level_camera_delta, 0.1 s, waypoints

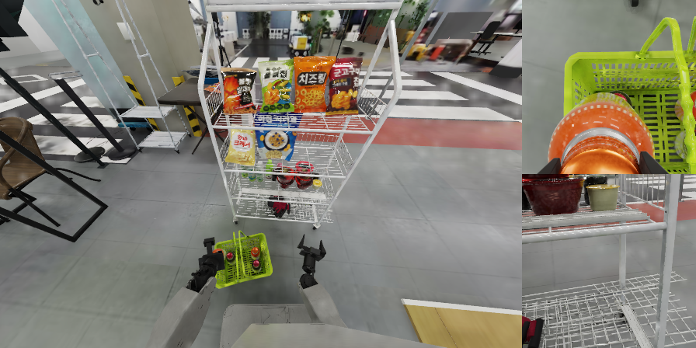R 281 841 291, 34 -1 94, 94 1 -34, 89. L -222 780 197, -12 81 58, 98 1 20, 38. Base. Camera 346, 0 73 68, 100 0 0

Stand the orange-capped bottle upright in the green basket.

R500499500501500500501 L499505499503506498462 B500500500
